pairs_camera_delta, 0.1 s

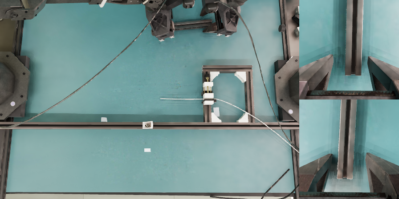R 176 -248 833, -48 19 86, -11 -98 16, 43. L 70 -239 828, 47 12 88, 11 98 -19, 43. Camera 799, 0 -18 -98

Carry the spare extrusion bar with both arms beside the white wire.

R: position x=+1 y=+5 z=+7 rotation rx=-0.9 ry=+0.9 rz=-0.2 grip=-13 | L: position x=-2 y=+6 z=+13 rotation rx=-0.2 ry=-1.0 rz=+0.7 grip=-12
